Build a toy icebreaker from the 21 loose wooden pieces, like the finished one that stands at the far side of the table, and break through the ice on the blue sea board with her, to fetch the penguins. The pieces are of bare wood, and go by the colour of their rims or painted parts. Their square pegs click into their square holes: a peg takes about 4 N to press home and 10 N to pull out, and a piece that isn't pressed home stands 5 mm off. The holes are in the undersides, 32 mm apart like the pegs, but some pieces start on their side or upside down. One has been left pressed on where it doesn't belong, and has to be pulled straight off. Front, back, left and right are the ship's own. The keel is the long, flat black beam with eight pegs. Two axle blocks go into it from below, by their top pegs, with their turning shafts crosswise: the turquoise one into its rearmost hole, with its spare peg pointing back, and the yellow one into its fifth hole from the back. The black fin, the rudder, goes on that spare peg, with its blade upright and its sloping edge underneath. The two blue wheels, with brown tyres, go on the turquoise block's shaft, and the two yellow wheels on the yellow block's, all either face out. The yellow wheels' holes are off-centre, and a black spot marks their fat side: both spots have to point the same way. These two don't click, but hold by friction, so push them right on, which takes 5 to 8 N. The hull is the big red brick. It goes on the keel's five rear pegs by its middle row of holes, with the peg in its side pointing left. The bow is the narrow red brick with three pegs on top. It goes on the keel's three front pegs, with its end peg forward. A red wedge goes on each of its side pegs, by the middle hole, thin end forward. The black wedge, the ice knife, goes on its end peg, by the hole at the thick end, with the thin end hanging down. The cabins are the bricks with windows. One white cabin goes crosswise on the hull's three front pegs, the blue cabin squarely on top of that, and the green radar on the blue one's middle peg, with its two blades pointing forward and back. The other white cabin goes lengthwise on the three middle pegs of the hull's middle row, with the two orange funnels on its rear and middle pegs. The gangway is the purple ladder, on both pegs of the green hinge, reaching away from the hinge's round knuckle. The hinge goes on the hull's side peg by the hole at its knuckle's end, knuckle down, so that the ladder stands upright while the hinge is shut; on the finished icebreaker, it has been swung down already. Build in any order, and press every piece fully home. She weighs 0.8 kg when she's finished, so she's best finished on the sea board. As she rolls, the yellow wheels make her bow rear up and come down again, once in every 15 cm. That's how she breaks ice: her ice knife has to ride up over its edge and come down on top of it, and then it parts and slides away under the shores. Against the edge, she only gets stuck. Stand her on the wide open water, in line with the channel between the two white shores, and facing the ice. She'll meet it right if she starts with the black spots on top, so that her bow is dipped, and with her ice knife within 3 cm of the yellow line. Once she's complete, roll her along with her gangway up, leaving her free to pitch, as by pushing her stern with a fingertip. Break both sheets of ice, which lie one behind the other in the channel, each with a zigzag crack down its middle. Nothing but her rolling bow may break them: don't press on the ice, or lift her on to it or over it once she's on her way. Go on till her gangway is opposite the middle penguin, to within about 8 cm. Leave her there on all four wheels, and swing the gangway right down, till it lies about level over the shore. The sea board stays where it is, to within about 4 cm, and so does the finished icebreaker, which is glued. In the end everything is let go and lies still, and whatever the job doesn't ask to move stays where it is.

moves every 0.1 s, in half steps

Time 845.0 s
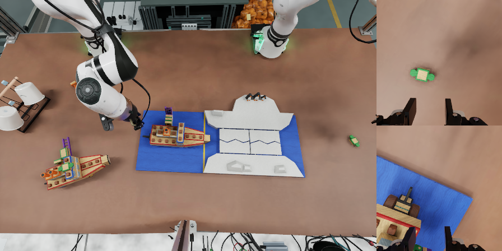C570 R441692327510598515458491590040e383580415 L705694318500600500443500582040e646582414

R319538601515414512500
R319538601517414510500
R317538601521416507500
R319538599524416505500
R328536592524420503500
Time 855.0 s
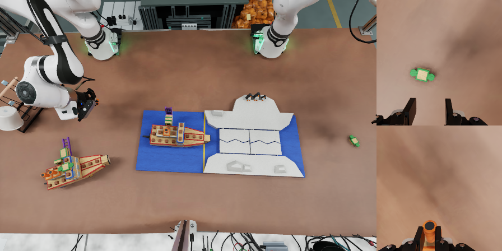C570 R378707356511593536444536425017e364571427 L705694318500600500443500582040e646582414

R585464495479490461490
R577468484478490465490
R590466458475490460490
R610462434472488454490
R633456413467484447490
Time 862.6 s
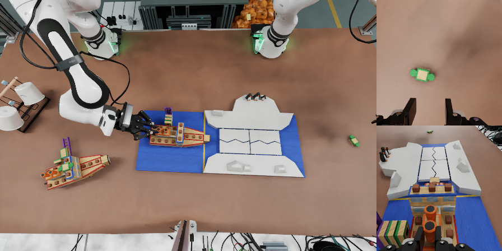C570 R462690313583556495493501400017e374583408 L705694318500600500443500582040e646582414

R502512502
R502504502
R500504502
R500504502
R500504502
R500504502
R500504502
R500504502
R500504502
R500504502
R500504502
R498510502
R498516502
R498518502
R498518502
R498518502
R498518502
R498518502
R498508502
R498500502
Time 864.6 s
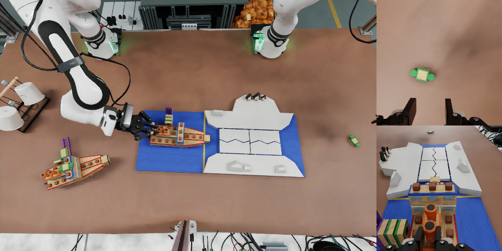C570 R463691313583556495494500400017e374584407 L705694318500600500443500582040e646582414

R498500502502500502514
R498500502502500502509
R498500502502500502509
R498496502
R500486498
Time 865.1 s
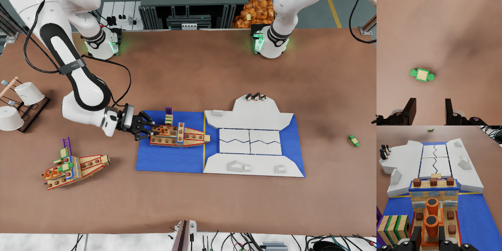C570 R462693314583556495494501400026e374584407 L705694318500600500443500582040e646582414

R501480496
R501480496
R500480498
R500484500
R500488500
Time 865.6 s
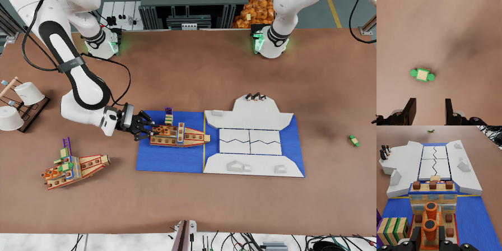C570 R463691313582556495494499400026e374584407 L705694318500600500443500582040e646582414

R498496502
hold
R497504504
R497504504
R497504504
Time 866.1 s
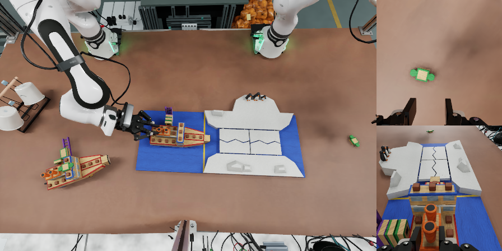C570 R463690313582556495494500400026e374583408 L705694318500600500443500582040e646582414

R497504504
hold
hold
hold
hold
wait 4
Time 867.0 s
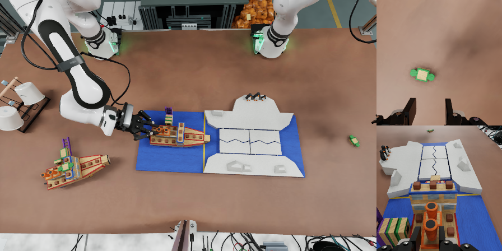C570 R462691314582557495494501400026e374583408 L705694318500600500443500582040e646582414

R488490500 L501514494501504496540
R476482501 L502528488503510490540
R453466504 L501560474509520481540
R436454508 L503590462514530470533
R420460512502498512500 L502606456517532466519
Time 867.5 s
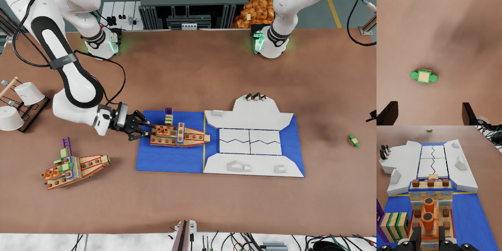C570 R456688313582558494493500400026e372581410 L704701316508600504452501588085e646584410

R409472514505498527500 L504610452517530466506
R397492513505500551500 L511586459514522472500
R391504514505500565500 L519560464511516475500
R384514509504502577500 L524528475506508483500
R382520505503502583500 L524506483502504486500
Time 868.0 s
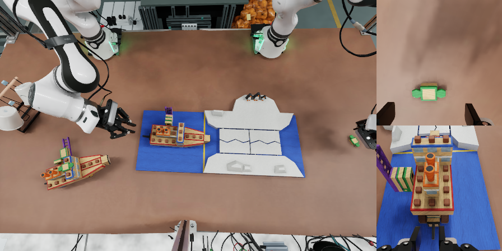C570 R434688314554584498495501400026e371576417 L702716311520598509465498594088e645593401

R385522503503504581500 L523494491499500490500
R387522499502504579500 L521492495499500492500
R402520497503502567500 L517494496501500492500
R416516497505502557500 L513496496501500492500
R438510496505500541500 L508498497501498494500
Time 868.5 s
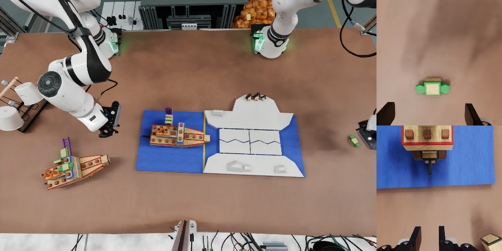C570 R414692315510600498494499400026e373575420 L705715310523597509465499594088e645593400

R455508492504500529500 L504500497
R475506491506500517500
R487506490505502511500
R497506490505502507500
R501506490503502504500
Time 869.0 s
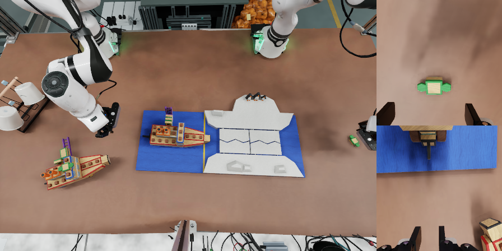C570 R410692315501600499494499400026e374575420 L705715309524597509464500593088e645593400

R501506490
R501506490
R501506490
R503504492
R501504496
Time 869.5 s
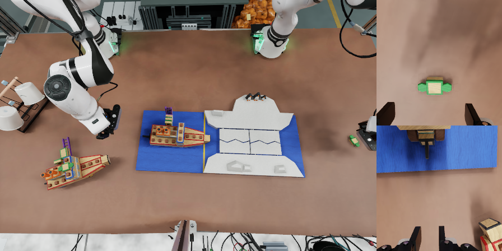C570 R410693314500600500494500400026e375576419 L705715309524597509464500593088e645594400

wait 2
R497496504
R499496504
R499496504
R499496504
R499496504
R499496504
R499496504
R499496504 L503514504
R499496504 L507530505
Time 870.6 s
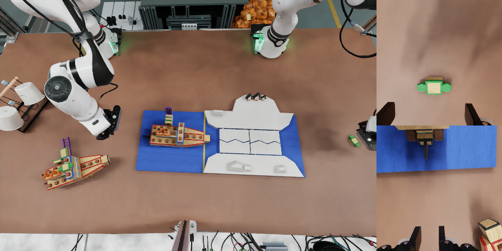C570 R410693313499600500493500400026e376577418 L705715309524597510464500593088e645594400

R499498504 L513552506
R499500504 L517566506498498500500
R499502504 L518564500
R499502504 L519558496
R499502504 L517548494
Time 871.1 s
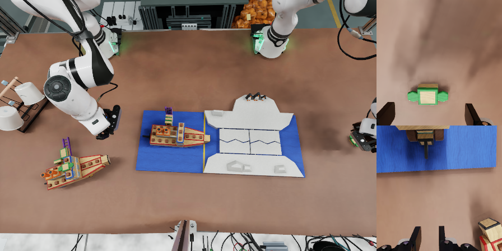C570 R410693314499600500493500400026e375576418 L707725312523597512463498593088e646598397

L517538492
L515530492
L515522490
L513520490
L513520490
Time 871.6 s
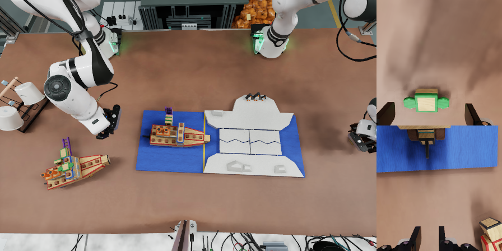C570 R410693314499600500493500400026e375576419 L708729312523597512463498593088e647600395

L513524492
L515526492
L513522492
L511516489
L511510489
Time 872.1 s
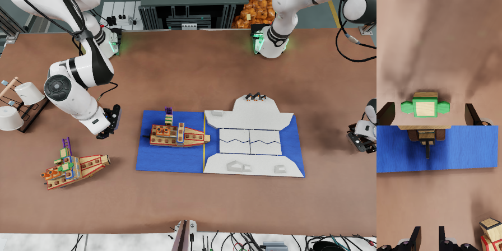C570 R410693314499600500494500400026e375576419 L708732313523597512463498593088e648602395

L510506489
L510504489
L509506491
L507506493
L504506497
